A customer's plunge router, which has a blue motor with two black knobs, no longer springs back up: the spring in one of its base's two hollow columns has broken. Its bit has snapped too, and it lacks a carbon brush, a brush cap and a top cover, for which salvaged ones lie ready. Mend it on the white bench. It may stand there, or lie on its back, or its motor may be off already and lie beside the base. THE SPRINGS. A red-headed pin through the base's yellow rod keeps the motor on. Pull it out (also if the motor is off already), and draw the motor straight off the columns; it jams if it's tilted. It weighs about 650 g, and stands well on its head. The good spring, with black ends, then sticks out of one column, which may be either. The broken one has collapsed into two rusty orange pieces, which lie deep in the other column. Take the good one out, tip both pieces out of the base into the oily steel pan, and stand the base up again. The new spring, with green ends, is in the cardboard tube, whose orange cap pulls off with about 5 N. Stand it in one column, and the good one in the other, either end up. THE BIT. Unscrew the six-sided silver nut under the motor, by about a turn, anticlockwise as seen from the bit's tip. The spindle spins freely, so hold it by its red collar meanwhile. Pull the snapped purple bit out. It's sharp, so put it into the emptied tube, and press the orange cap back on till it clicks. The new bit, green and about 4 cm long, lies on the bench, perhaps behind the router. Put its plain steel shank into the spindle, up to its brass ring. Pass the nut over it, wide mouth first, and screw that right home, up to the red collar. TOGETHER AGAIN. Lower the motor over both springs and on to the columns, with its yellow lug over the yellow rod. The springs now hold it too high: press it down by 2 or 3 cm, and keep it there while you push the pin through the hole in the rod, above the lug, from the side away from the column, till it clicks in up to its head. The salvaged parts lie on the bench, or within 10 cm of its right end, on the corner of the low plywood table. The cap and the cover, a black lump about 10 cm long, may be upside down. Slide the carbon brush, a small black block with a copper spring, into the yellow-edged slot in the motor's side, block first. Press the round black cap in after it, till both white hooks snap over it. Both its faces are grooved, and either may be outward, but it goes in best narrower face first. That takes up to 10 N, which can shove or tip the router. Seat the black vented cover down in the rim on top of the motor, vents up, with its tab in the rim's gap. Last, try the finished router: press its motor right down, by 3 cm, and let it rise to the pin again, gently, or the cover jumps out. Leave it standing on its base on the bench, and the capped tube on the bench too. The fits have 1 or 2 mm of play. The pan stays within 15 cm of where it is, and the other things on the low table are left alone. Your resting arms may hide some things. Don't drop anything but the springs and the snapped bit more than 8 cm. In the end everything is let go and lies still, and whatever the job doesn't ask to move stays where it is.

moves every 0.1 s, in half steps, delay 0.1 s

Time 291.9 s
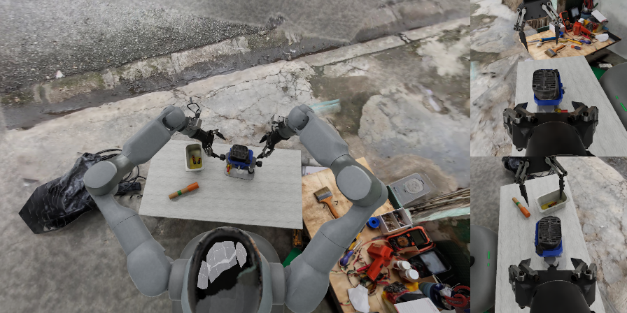C567 R530763365456590494519515597088e590661290 L489768369567573488480503402096e390697304

hold
hold
hold
hold
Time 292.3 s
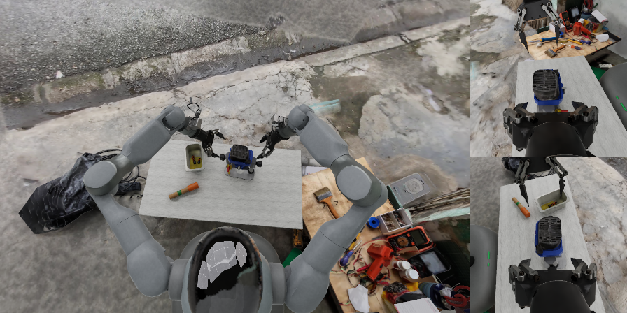C567 R530763365456590494519515597088e590661290 L489767369568573488480503402096e390697304

hold
hold
hold
hold
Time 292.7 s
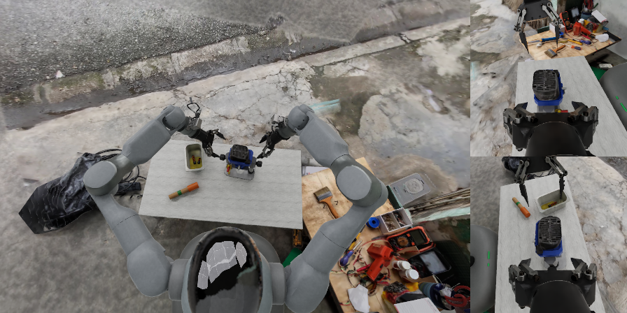C567 R530763365456590494519515597088e590661290 L489767369568573488480503402096e390697304

done
